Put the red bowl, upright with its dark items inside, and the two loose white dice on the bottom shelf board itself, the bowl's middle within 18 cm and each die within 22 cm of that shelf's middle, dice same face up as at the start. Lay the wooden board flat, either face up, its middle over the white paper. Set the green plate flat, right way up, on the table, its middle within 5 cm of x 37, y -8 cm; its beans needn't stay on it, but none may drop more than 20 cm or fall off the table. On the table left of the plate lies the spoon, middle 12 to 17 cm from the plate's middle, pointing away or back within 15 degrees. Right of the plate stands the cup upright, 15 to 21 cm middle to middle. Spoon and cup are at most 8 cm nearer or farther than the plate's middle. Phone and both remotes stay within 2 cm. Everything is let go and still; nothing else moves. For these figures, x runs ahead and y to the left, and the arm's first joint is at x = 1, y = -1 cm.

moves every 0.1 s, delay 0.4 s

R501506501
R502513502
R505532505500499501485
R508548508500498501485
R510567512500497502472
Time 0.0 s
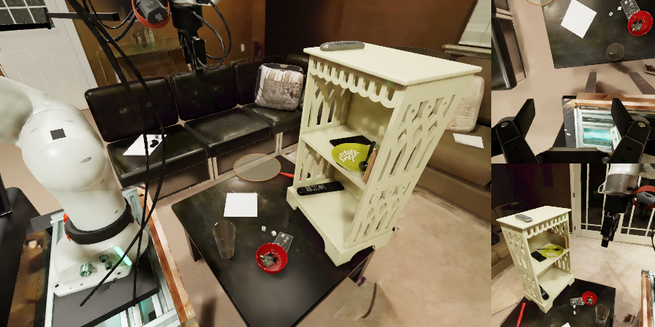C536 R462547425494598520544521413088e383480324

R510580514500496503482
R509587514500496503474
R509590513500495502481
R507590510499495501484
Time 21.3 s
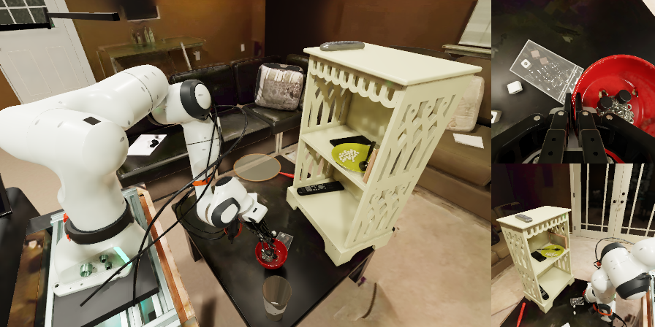C536 R521712402551585490501487401008e447566418

R572457526500484500492
R573458526500485501492
R573467527499487501492
R571477529498489501492
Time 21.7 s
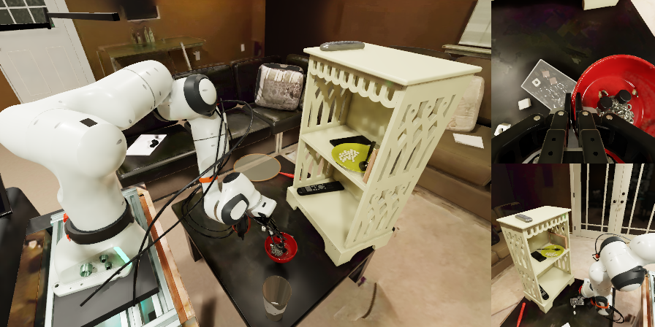C536 R534704407553585496514487402008e455560414

R569491532498493501492
R566503535498495502492
R561513535499497502492
R558520534
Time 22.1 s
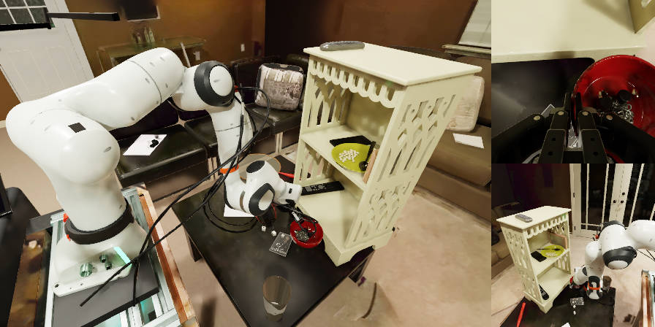C536 R555692413553584505527488404008e467552406

R546531528
R535541524
R519544520
R508542517
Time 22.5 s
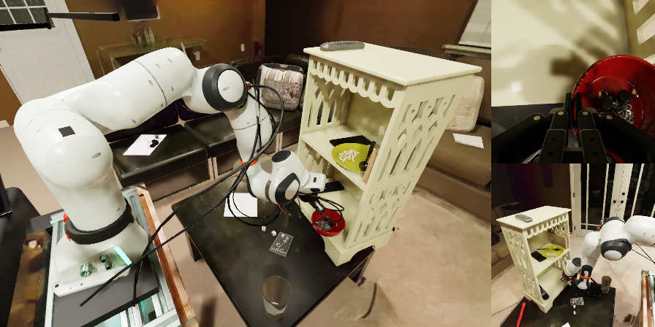C536 R575687420552585506531487406008e475552398

R501533515
R498524514
R498517513
R497514512
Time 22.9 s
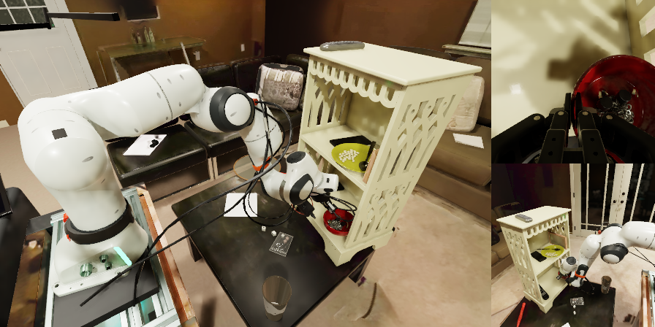C536 R586693423553585506532487406008e479563392

R496513511499501502520
R495514510499501502520
R495512510499501501520
R497508508500501500511
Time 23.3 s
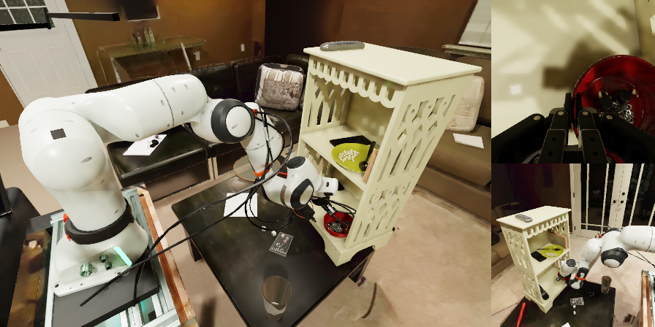C536 R587696424553584507533487406008e479568391

R498504506
R500501503
R501498500
R501497498
